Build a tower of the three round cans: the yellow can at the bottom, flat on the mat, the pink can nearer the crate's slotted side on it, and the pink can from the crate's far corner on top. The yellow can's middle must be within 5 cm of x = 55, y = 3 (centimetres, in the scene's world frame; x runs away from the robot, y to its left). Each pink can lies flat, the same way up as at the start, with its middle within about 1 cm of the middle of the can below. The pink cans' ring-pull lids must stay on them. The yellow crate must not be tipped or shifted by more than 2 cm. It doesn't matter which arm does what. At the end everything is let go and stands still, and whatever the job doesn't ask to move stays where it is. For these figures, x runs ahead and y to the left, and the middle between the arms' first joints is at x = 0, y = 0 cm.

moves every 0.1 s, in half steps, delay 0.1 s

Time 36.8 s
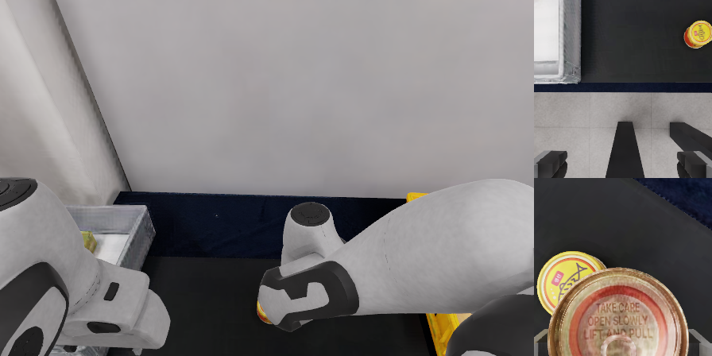C539 R515673350497600504585500553072e552547267 L442615298498600500600502496078e437530183

R452508490
R449510492
R456510495
R464510498
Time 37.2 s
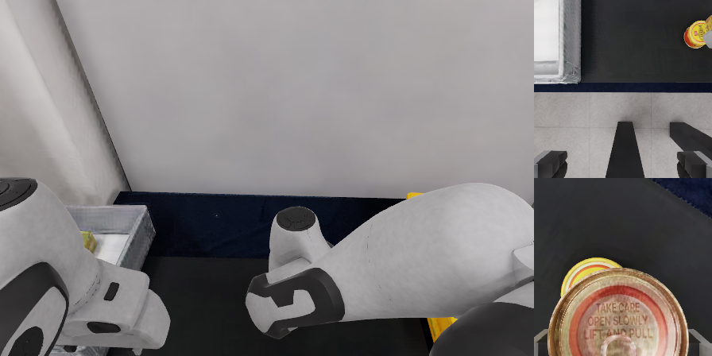C539 R508674348497600504585501553072e549548267 L442615298498600500600502496078e437530183

R477508501
R483510501
R488512503
R490512502
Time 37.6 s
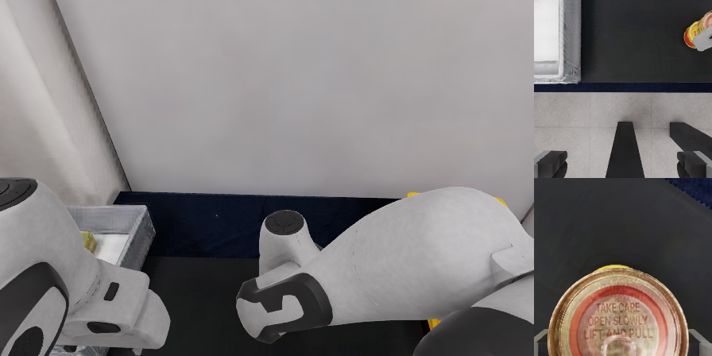C539 R504675347497600504585501553072e547549267 L442615298498600500600502496078e437530183

R493516503
R494518502
R497518503
R497516503
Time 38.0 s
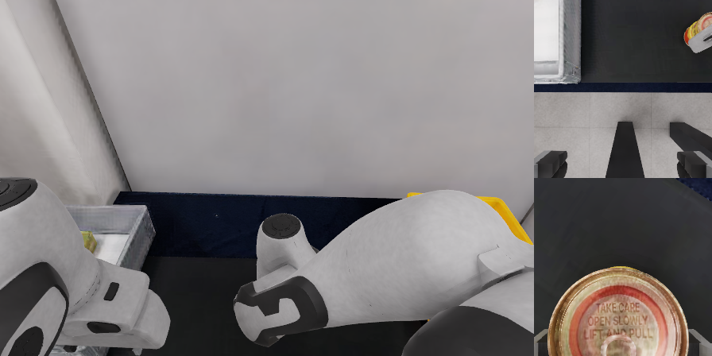C539 R502678347497600504585501553072e546550268 L442615298498600500600502496078e437530183

R500514504
R500508504
R500504504
hold
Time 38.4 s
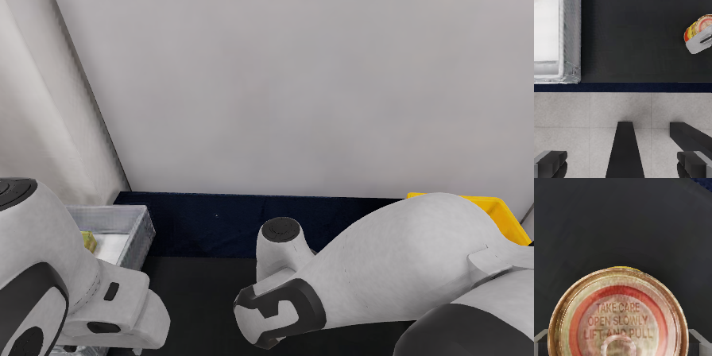C539 R502680347497600504585501553072e546552269 L442615298498600500600502496078e437530183

hold
hold
hold
hold
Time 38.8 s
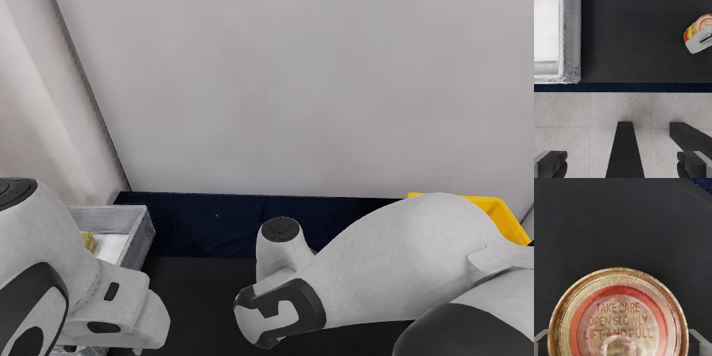C539 R502680348497600504585501553072e546552270 L442615298498600500600502496078e437530183

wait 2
R500500500500500500514
R500500500500500500506
R500500500500500500505
hold
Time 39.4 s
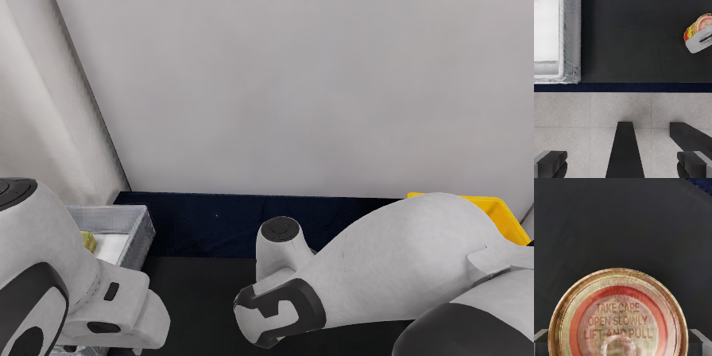C539 R502680348497600504584500553075e546552269 L442615298498600500600502496078e437530183

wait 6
R506488489
R513478479
R517462473
R522446465
R544416466500508500500
R566390467500514500500
R591398478500524500500
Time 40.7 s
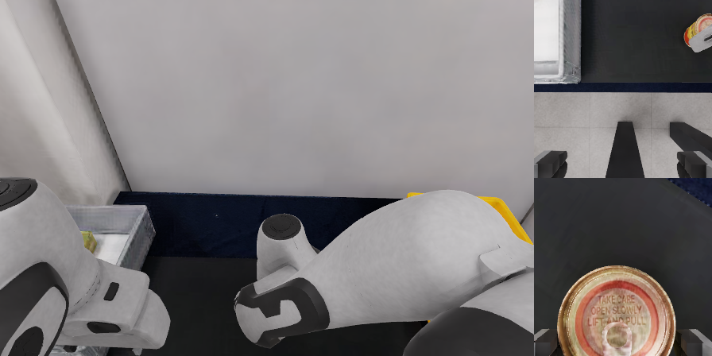C539 R504675348497600505585500553075e547549267 L442615298498600500600502496078e437530183

R603418486500530500500
R606442489501534502500
R603462493499536503500
R600470494499536503500
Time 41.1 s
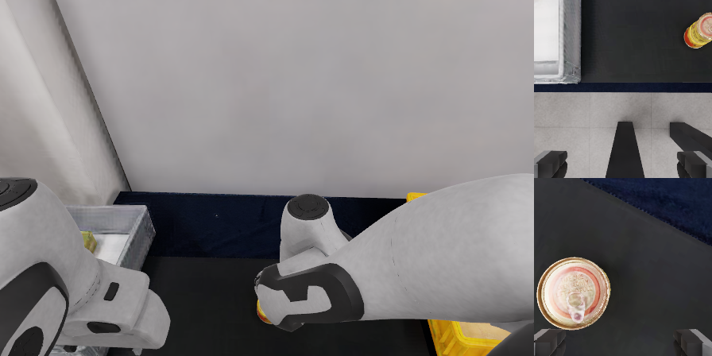C539 R517664351500600508591497540075e552542261 L442615298498600500600502496078e437530183

R597470498500536504500
R595468498500536504500
R593464499501536506500
R591462500502536506500
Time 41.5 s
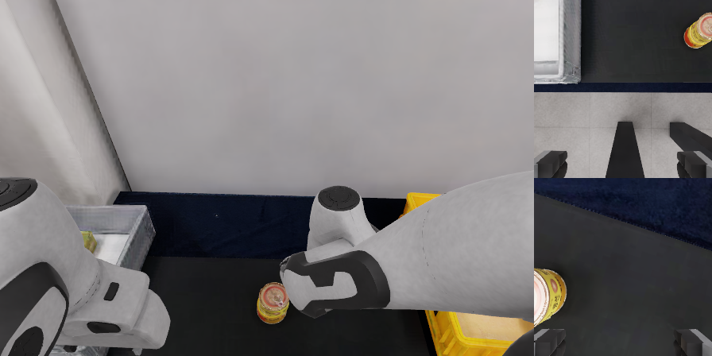C539 R532662355502600510597496524075e555541260 L442615298498600500600502496078e437530183

R591462500502536506500
R590462503502536506500
R589462503502536506500
R589464505502536506500
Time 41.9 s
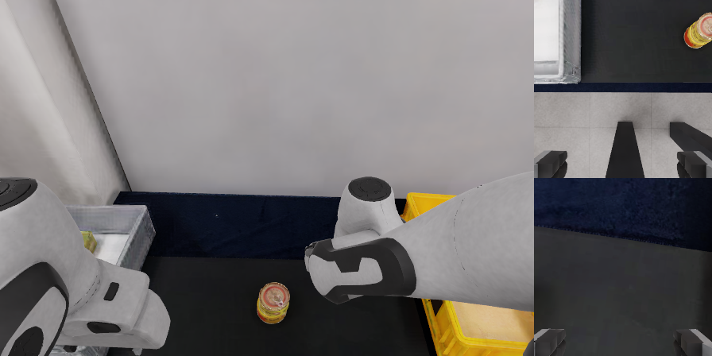C539 R547659358504599512600495507075e558540259 L442615298498600500600502496078e437530183

R589464510501536506500
R588464512501536506500
R587466515501536506500
R587468515501536506500
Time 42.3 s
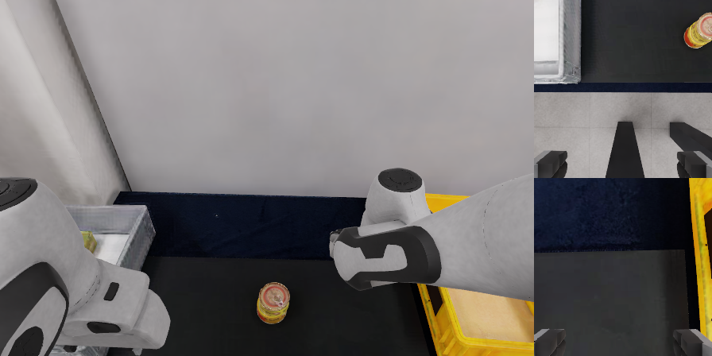C539 R561656362507599513599495489075e561539259 L442615298498600500600502496078e437530183

R585472516501536506500
R587476515502536506500
R588482517502536506500
R587486519501536508500
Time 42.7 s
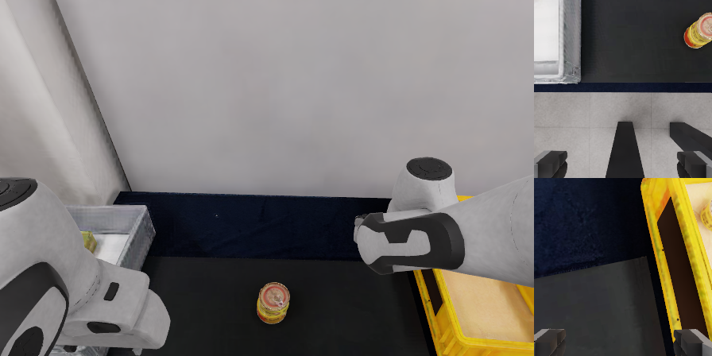C539 R575652365510598514596495472075e564539259 L442615298498600500600502496078e437530183

R587492521501536508500
R589498525501536508500
R589500525503536507500
R589502525503536507500
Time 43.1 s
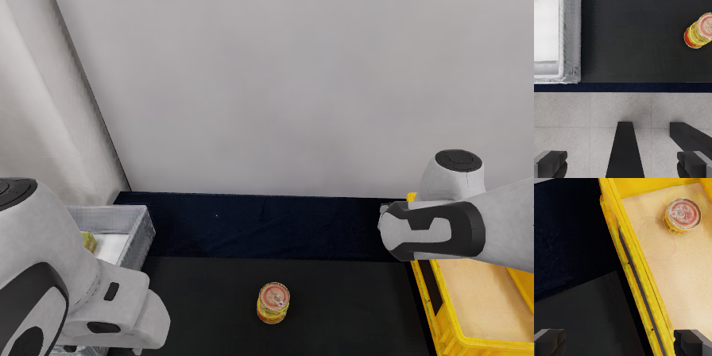C539 R589650368512598515590496456075e567541260 L442615298498600500600502496078e437530183

R591504524503536507500
R591504524501534508500
R590506527501536508500
R591510529503536507500
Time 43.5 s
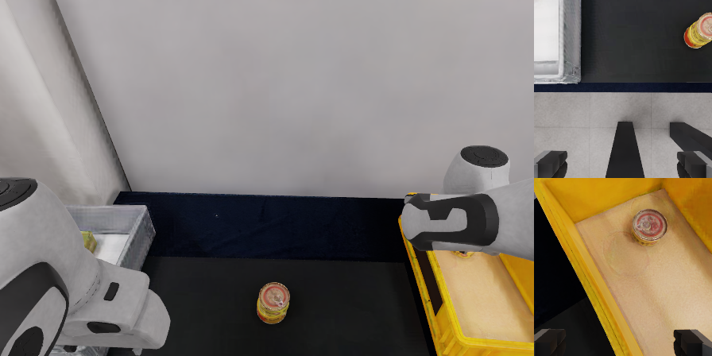C539 R604650371515598515581497441075e570544264 L442615298498600500600502496078e437530183

R587522535503536507500
R582534539503534507500
R579544542503532507500
R568558547501522508500
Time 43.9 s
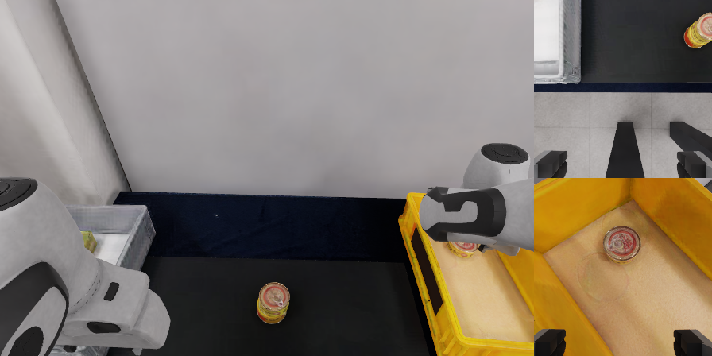C539 R617652375518597514569498428075e573549269 L442615298498600500600502496078e437530183

R558568549501514506500
R547570549501508506500
R533556540501506508500
R522548536501504508500
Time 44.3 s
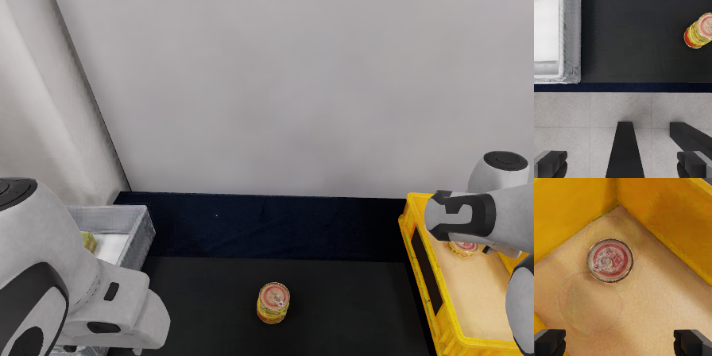C539 R626661381519597513565497424075e577559276 L442615298498600500600502496078e437530183

R515540530502502510500
R512534528502502510500
R510528524502502510500
R511524519500502511500
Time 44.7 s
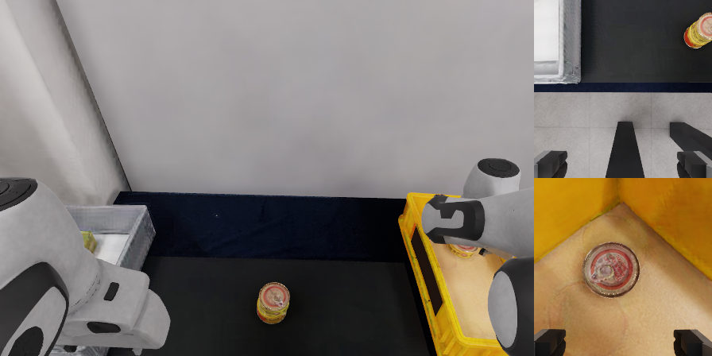C539 R629668385520597513564497423075e578566280 L442615298498600500600502496078e437530183

R507520517500502511500
R506518515500502511500
R506516515502502510500
R506516513503502512500
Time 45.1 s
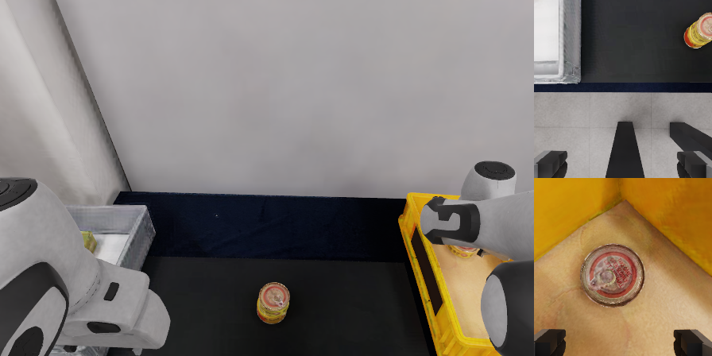C539 R630672387520597512564496423075e580570282 L442615298498600500600502496078e437530183

R506514513503502512500
R504510509503502512500
R503504507502502510500
R502500504502502510500
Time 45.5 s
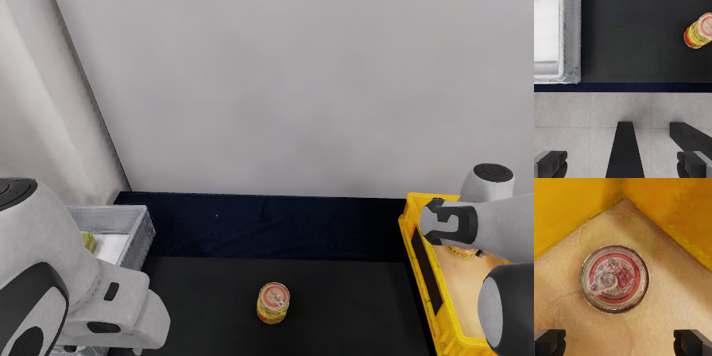C539 R631674388520597513564497423075e580572283 L442615298498600500600502496078e437530183

R502498504502502510500
R501498502502502510500
R501498502502502510500
R501498502499500509500
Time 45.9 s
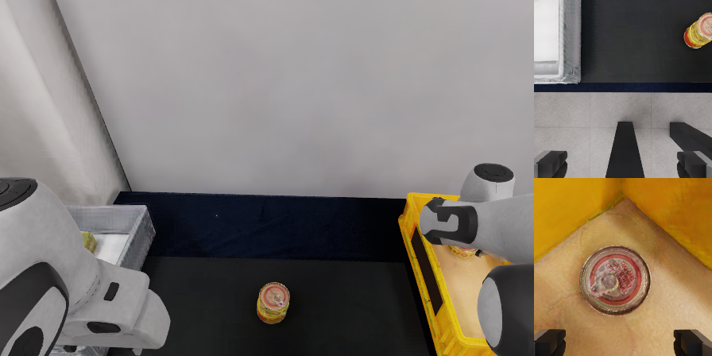C539 R631674388519597513563498422075e581573283 L442615298498600500600502496078e437530183

R500500500501498506500
R500500500
hold
hold
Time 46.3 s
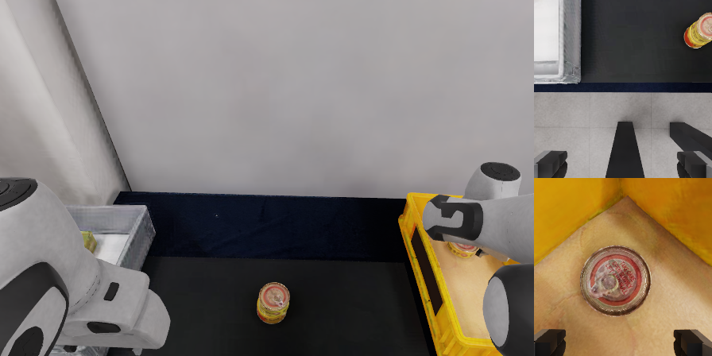C539 R631673388516598513563501422075e582573283 L442615298498600500600502496078e437530183

hold
hold
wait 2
R502512510500500504500
R505524517502502510500
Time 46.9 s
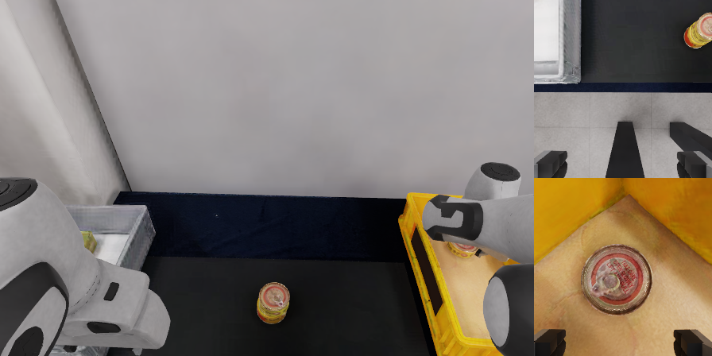C539 R631674388515598513563501423075e582573283 L442615298498600500600502496078e437530183

R508532523501502508500
R514538522501500506500
R516538522
R515536520
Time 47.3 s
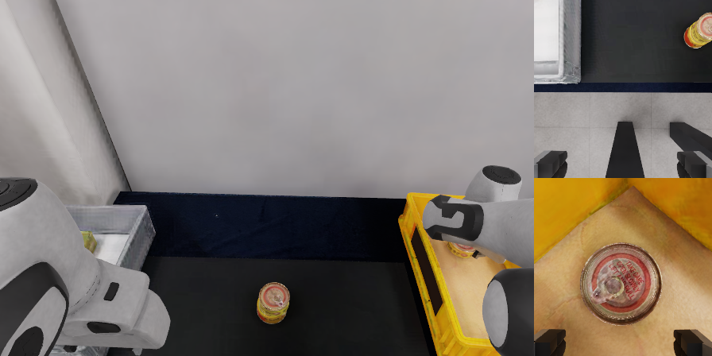C539 R631678390512598514563503422075e584577284 L442615298498600500600502496078e437530183

R515530520
R514526518
R514518518
R513514516
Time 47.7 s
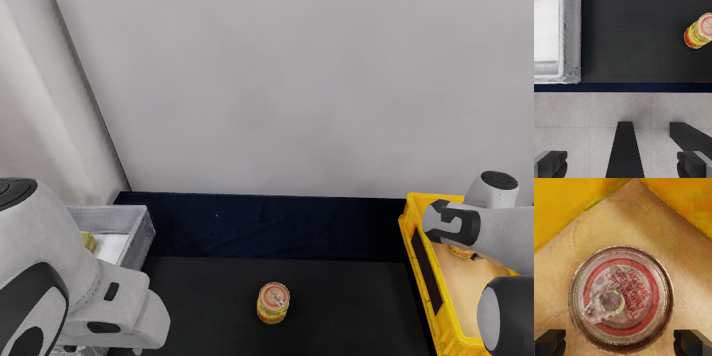C539 R633683392511598514563504423075e586583286 L442615298498600500600502496078e437530183

R513510516
R513506516
R513506516
R513506516
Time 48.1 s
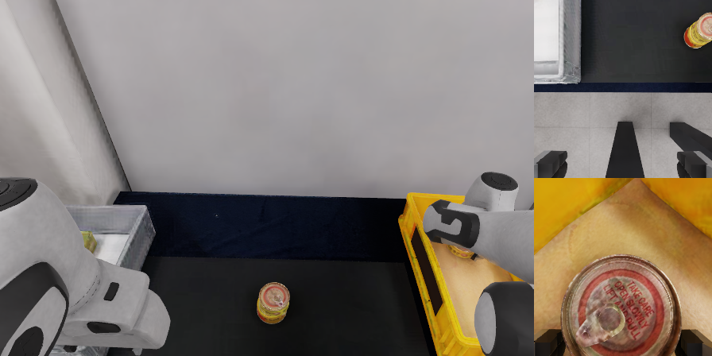C539 R635685394511598514563504423075e587587286 L442615298498600500600502496078e437530183

R513506514
R509504511
R506502508
R503500507
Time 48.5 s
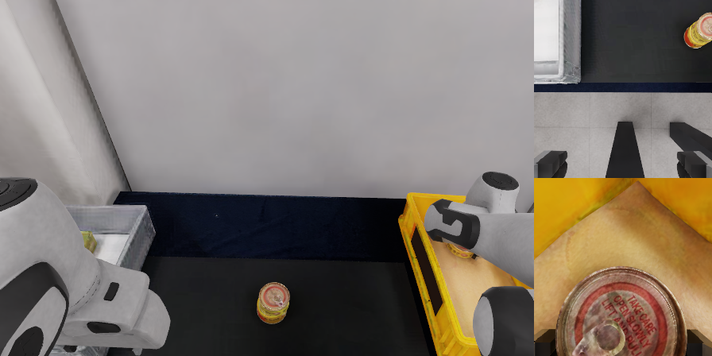C539 R637685395511598514563504423075e588590287 L442615298498600500600502496078e437530183

R502498506
R502498504
hold
hold
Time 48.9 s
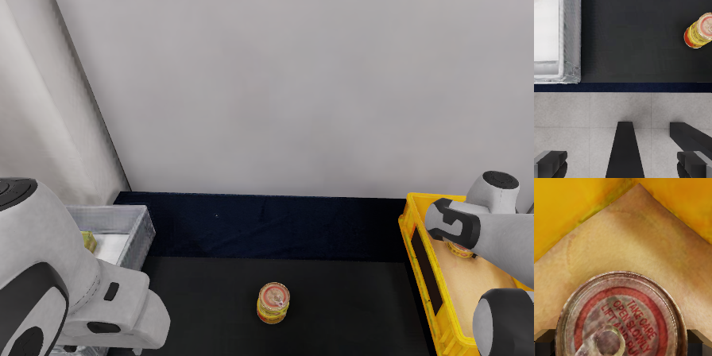C539 R637685396511598514563504423075e588591287 L442615298498600500600502496078e437530183

hold
hold
R499500498500500500495
R499500498500500500495
R499500498500500500495
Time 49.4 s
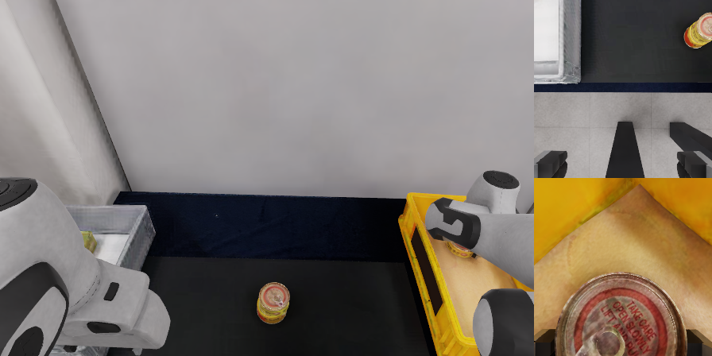C539 R637685396511598514563504423074e588592287 L442615298498600500600502496078e437530183

R499500498500500500493
R499500498500500500495
R499500498500500500495
R496484495500500500506
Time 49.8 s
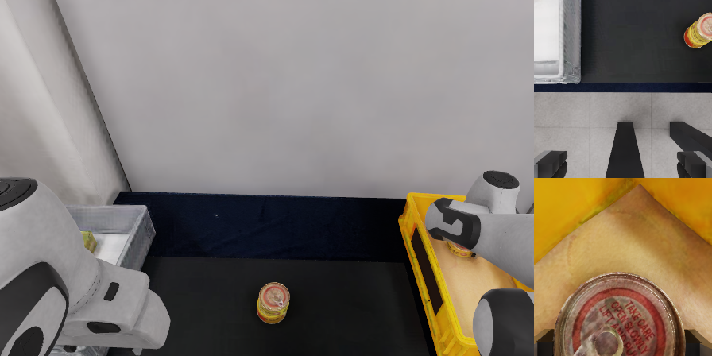C539 R637685396511598514563504423073e588591287 L442615298498600500600502496078e437530183

R492466492
R481426480500496500500
R467388469500492500500
R455356452500490500500
R445340437497488499500
R452378438497492499500
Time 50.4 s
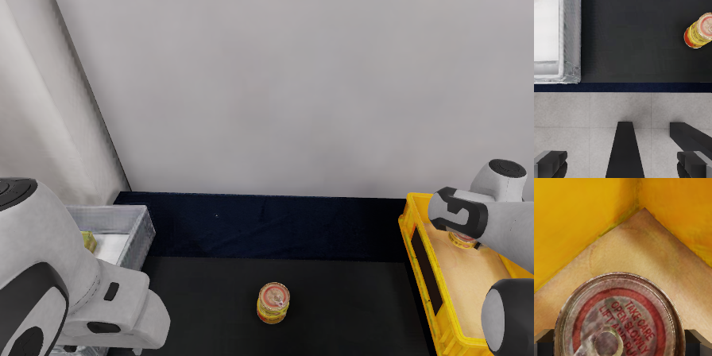C539 R635674396510598516566506425073e587582285 L442615298498600500600502496078e437530183

R439388428495490498500
R429398422495488498500
R419414422497484497500
R410424423498478496500
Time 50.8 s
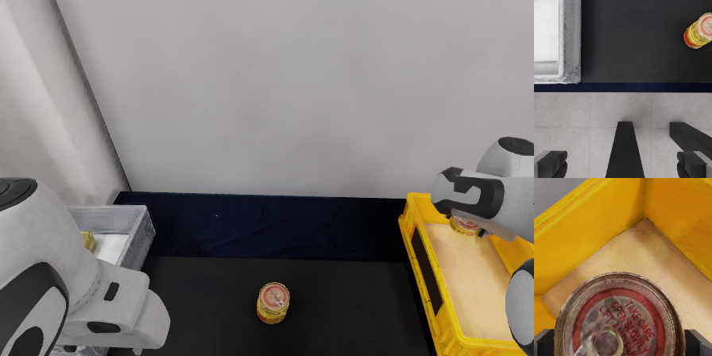C539 R627657391508598517570506429073e582565279 L442615298498600500600502496078e437530183

R409434426498476494500
R407452427499474494500
R408466428499474494500
R407476431501474493500
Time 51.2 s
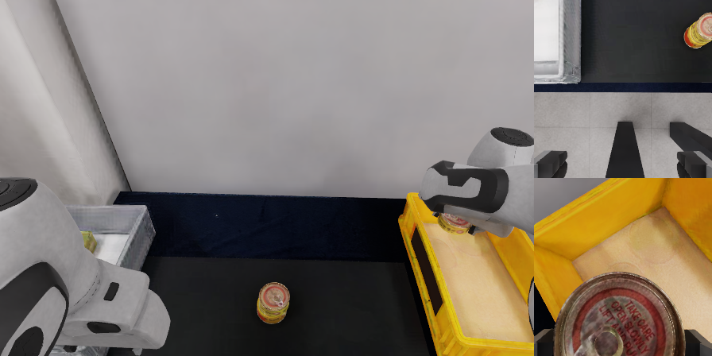C539 R614649385505598517578507438073e577554272 L442615298498600500600502496078e437530183

R408482433501474493500
R407484435501474493500
R407482435501474493500
R408484437501474493500
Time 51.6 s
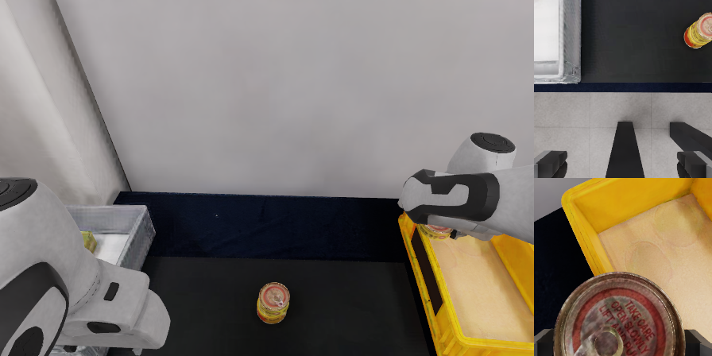C539 R599649380503598518586507449073e573547267 L442615298498600500600502496078e437530183

R410484437504472494500
R411486436504472494500
R411490436504474494500
R412492438504474494500
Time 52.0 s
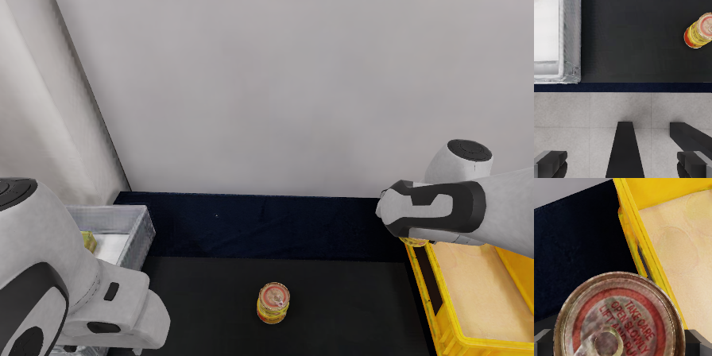C539 R584649375500598519592507461073e570543263 L442615298498600500600502496078e437530183

R412494438504474494500
R413496439504474494500
R415498439503474492500
R416498440503474492500
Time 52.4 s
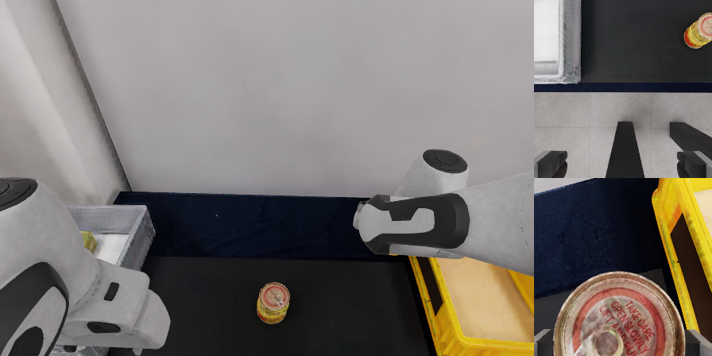C539 R568650370498598520597507475073e566540260 L442615298498600500600502496078e437530183

R416500440504474494500
R416502442504474494500
R416504442504474494500
R419506443504474494500
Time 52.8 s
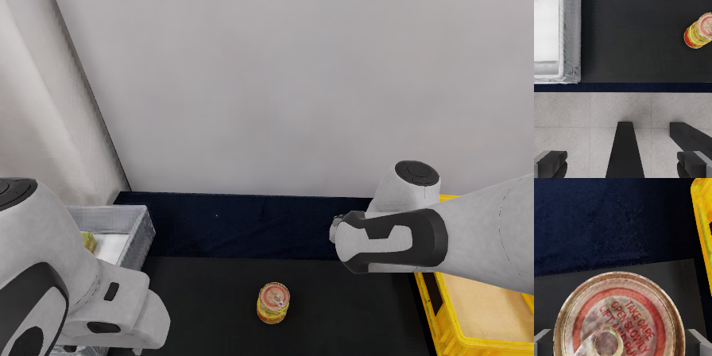C539 R556652365496598520599507487073e563539258 L442615298498600500600502496078e437530183

R419506443505472496500
R420504445505472496500
R420504445507474495500
R420504445506474493500
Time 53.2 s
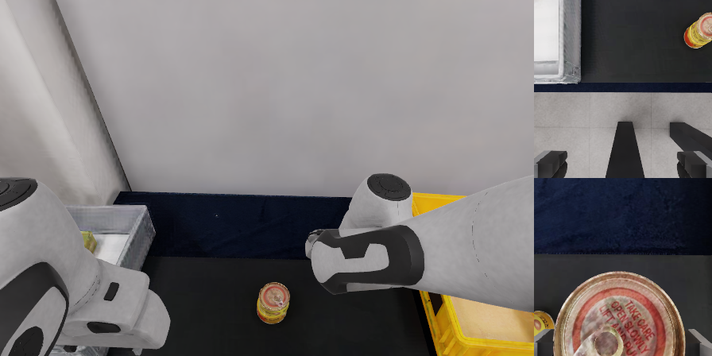C539 R541655360493598519600508500073e560539258 L442615298498600500600502496078e437530183

R420504445506474493500
R423504448505474496500
R434504452505478496500
R448502459505480496500
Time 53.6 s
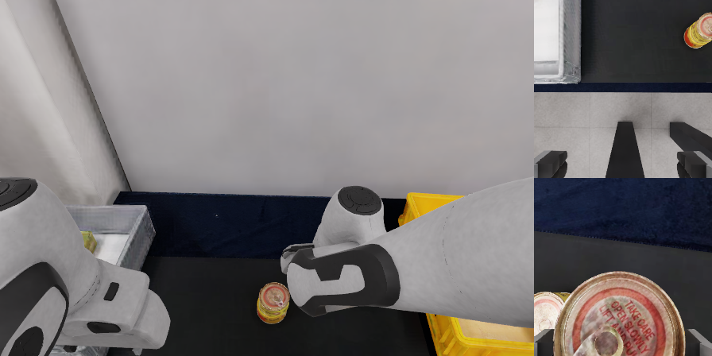C539 R527658355490598519599507513073e557538257 L442615298498600500600502496078e437530183

R461502465505484496500
R470502470505486496500
R480502474505490496500
R485502476505492496500
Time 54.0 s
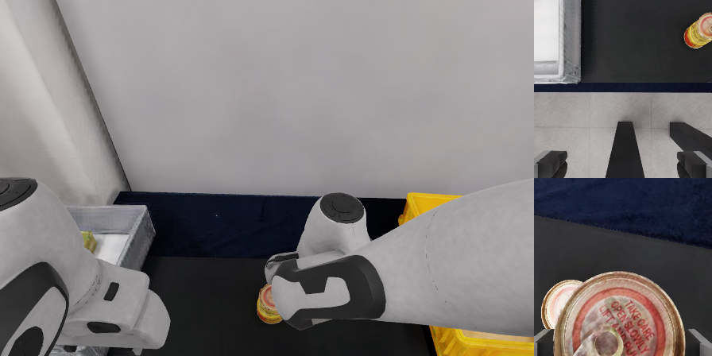C539 R520659352489598519598507521073e555538257 L442615298498600500600502496078e437530183

R489504479505492496500
R489504479505492496500
R487504480505492496500
R487504480505492496500
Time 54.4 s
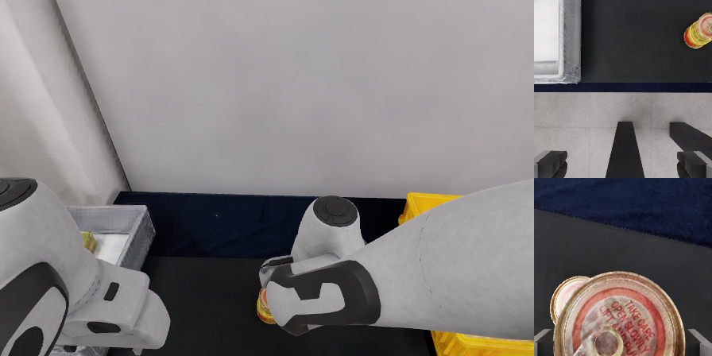C539 R517659351489598519597507524073e554538257 L442615298498600500600502496078e437530183

R487506480505494496500
R493506483506496498500
R498504486506496498500
R503504488
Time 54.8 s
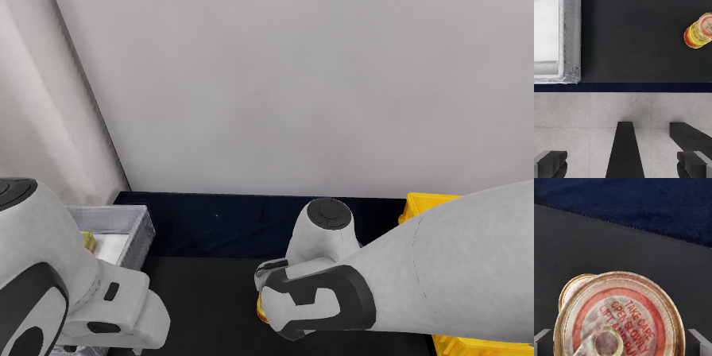C539 R515659350489598519596506526073e553538257 L442615298498600500600502496078e437530183

R505504487
R505504487
R505504487
R505504487
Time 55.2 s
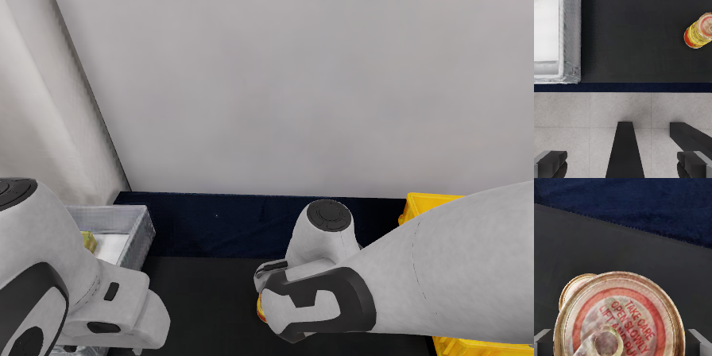C539 R514659349488597520596506528073e553538257 L442615298498600500600502496078e437530183

R505500491
R505496496
R504494498
R502492499
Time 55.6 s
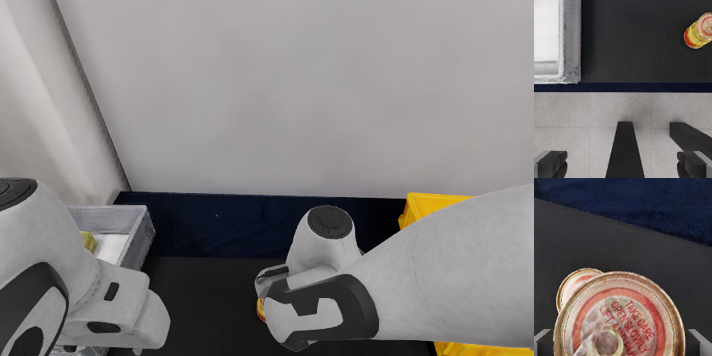C539 R515661348489597520596505529073e553538257 L442615298498600500600502496078e437530183

R499492498
R499492498
R499492498
R501496497
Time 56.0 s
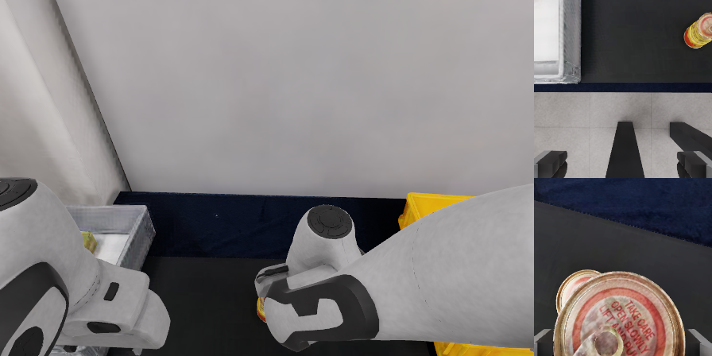C539 R515660349489597521596505528073e553538256 L442615298498600500600502496078e437530183

R501498497
R503500497
hold
hold
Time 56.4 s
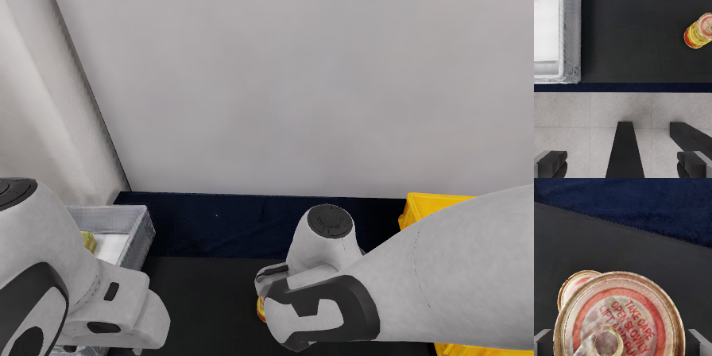C539 R515659348489597521596505528073e553538256 L442615298498600500600502496078e437530183

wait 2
R477512501497500497500
R453522503494500496500
R454522505494500496500
R445528513495498498500
R447534523497498497500
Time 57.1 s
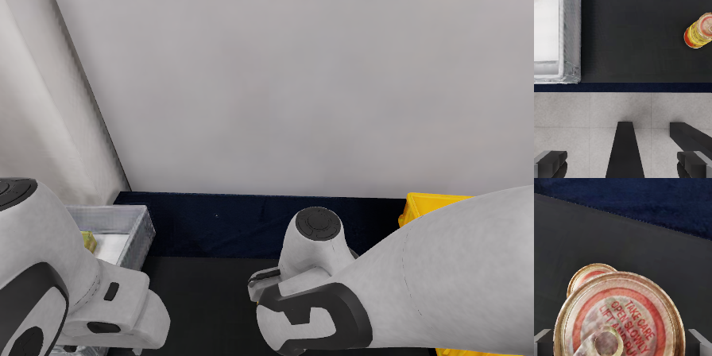C539 R511660346491598519596503528073e551538256 L442615298498600500600502496078e437530183

R454538529
R461544530497498497500
R465548530
R475542528
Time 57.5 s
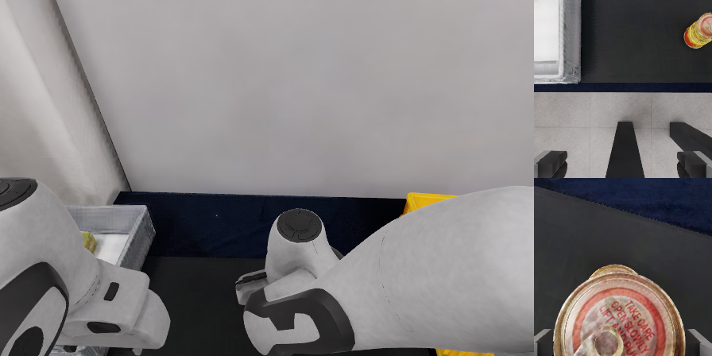C539 R505662345493598517596502529073e548540257 L442615298498600500600502496078e437530183

R480542528
R483540527
R485536526
R484536524
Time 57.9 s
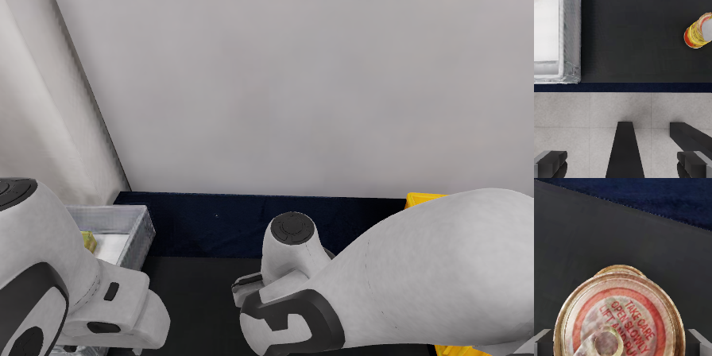C539 R504666346493598516596502529073e547542259 L442615298498600500600502496078e437530183

R486538523
R486538523
R487536525
R485532526
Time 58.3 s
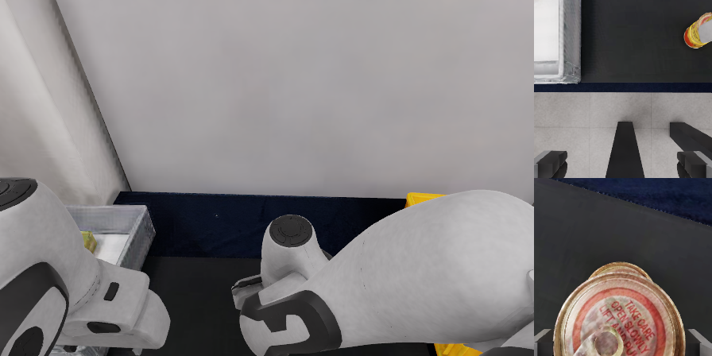C539 R504668346494599515596501529073e546543260 L442615298498600500600502496078e437530183

R485528526
R485524526
R485522526
R487522525
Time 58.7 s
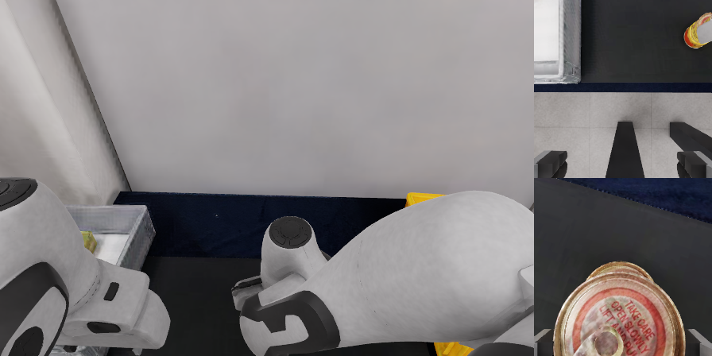C539 R504669346494599515596501529073e546544261 L442615298498600500600502496078e437530183

R488522523
R491520515
R495512509
R499502503
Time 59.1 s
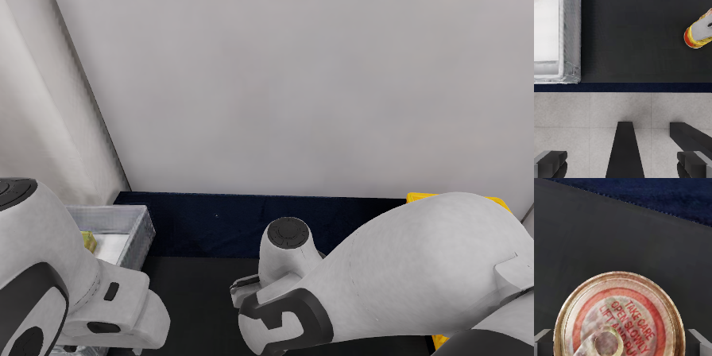C539 R502671349493598517596502529073e545546264 L442615298498600500600502496078e437530183

R503502497
R504502494
R504502494
R504502494
R504502494
R504502494
R504502494
R504502494
R504502494
R504502494497500499514
R504502494497500499505
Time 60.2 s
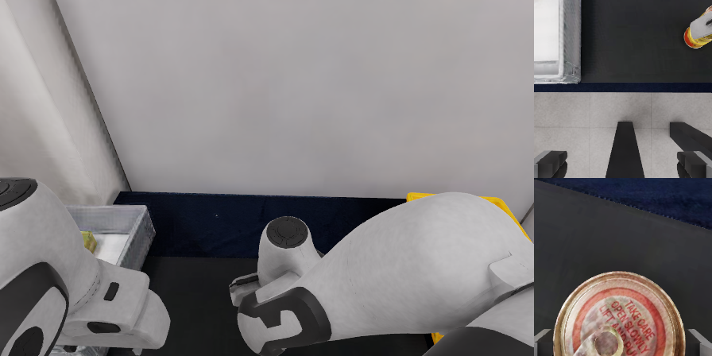C539 R502671350493598517596502529073e545547264 L442615298498600500600502496078e437530183

R504500494
R499496498
R497492503
R497490503
